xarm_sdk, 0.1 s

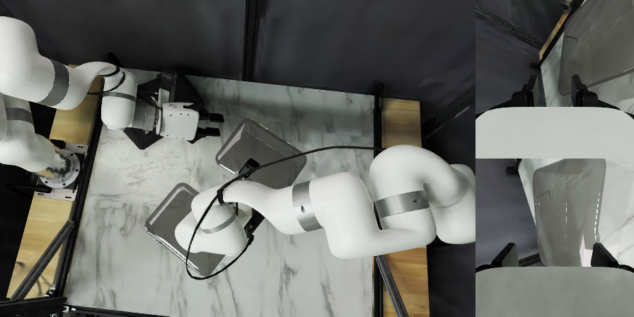R 18 -43 160, 71 -39 -59, -50 31 -81, 89. L 146 57 169, 13 -95 -29, -55 17 -82, 41. Camera -250 -28 1153, 30 2 -95, 11 -99 2
right.set_servo_cartesian([17.8, -43.1, 159.8, -126.2, 1.1, -119.9])
right.set_gripper_position(850)
left.set_servo_cartesian([146.3, 57.4, 169.0, -109.3, -29.8, -162.3])
left.set_gripper_position(391)

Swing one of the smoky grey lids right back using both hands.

right.set_servo_cartesian([16.8, -41.2, 158.2, -125.1, 0.1, -118.5])
left.set_servo_cartesian([145.3, 55.3, 168.4, -109.8, -31.3, -160.6])
left.set_gripper_position(389)
